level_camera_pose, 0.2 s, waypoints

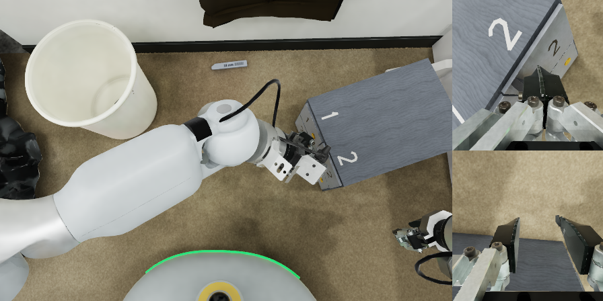R 328 671 -44, 0 100 -1, -92 0 -39, 40. L 163 668 102, 65 76 -3, -52 42 -74, 0. Camera 860, -7 98 19, 100 7 0
R582668239500600499408500461040 L541667275565576497448542426000

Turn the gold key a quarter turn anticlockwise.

R582668239500600499408500461039 L537667274568573507466540415000
